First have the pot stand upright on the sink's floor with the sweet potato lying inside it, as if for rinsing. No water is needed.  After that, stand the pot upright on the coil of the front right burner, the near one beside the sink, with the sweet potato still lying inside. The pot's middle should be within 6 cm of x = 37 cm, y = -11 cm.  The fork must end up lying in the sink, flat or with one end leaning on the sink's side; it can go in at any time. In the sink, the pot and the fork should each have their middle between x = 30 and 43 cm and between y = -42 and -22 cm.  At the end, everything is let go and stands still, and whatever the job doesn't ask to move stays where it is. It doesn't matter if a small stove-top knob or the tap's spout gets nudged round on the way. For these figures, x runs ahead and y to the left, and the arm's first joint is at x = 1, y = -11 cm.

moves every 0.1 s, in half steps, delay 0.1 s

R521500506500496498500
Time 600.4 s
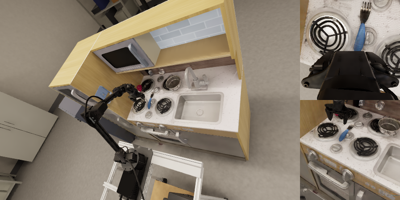C544 R381656387489598516401487507051

R541502509500494498500
R559502510503488495500
R572506507504484493500
R576510499504480491490
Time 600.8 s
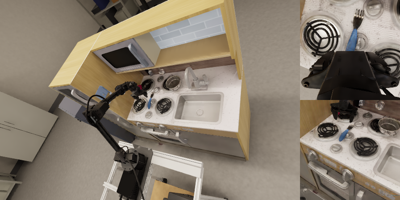C544 R388655389490598519400491497051

R577512496504480489490
R577514494504482489489
R575516493504480489494
R576516499506480489493
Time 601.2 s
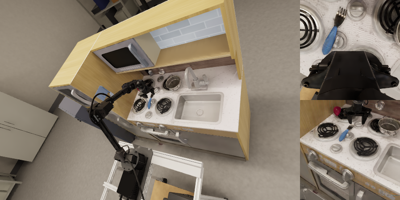C544 R403657389496598522403502476037

R575516501506480491495
R571516513506480491500
R567516520506484491500
R542512513503492495500
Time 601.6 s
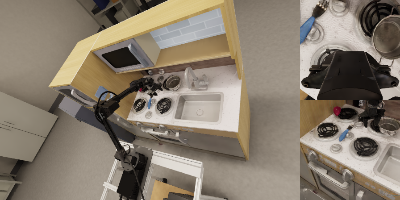C544 R417659392501596527410513459032

R532514513500494498500
R527512520500490498500
R527514520500492498500
R522514511500494500500
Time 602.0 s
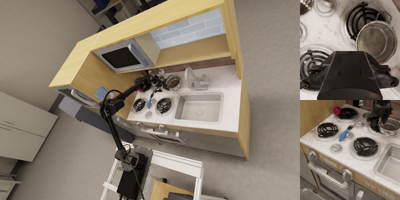C544 R423660397504595530413518453032

R512510502
R508512502
R505512505
R503516505
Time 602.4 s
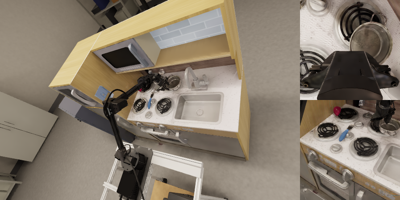C544 R425662398504595531414519452032

R504516503
R505516505
R505514505
R502512500
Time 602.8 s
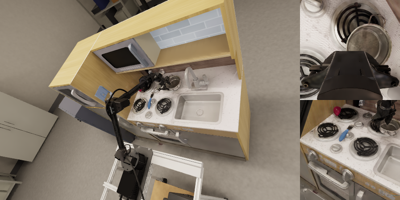C544 R426664400504595531414519452032

R501508496
R501504496
R501502496
R499504496
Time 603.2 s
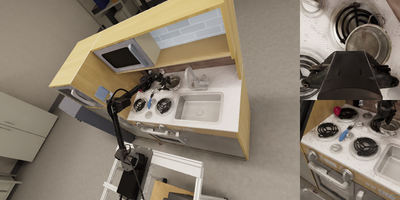C544 R426664401504595530414519452032

R499504496
R498502498
hold
hold
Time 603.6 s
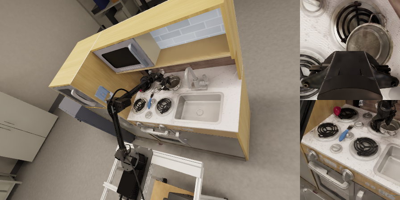C544 R426665400503596529414517452032

hold
R497516505
R494528511
R491534512
R489532514
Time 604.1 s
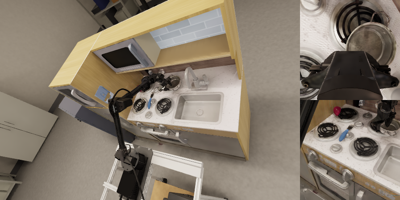C544 R426669400502596528414516452032

R491524512
R492518511
R494508507500500498468
R495502505500500498468
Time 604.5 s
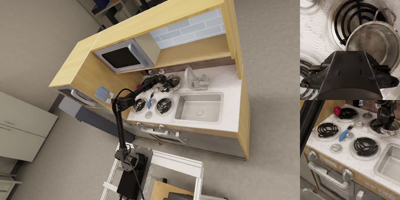C544 R427672401502596528414516452025

R497498505502500498482
R495502505502500500492
R495498505502500498492
R495500503502500498492
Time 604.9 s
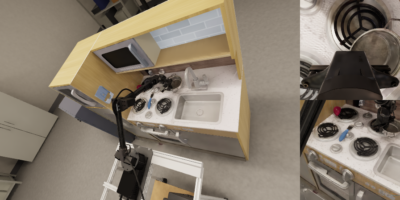C544 R427672402502596528413516453008

R496490497
R498480489
R498466479
R503450474
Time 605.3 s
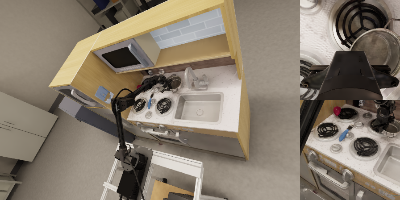C544 R426672400502596528413516452008

R505460485
R507476495
R502490498
R500496498
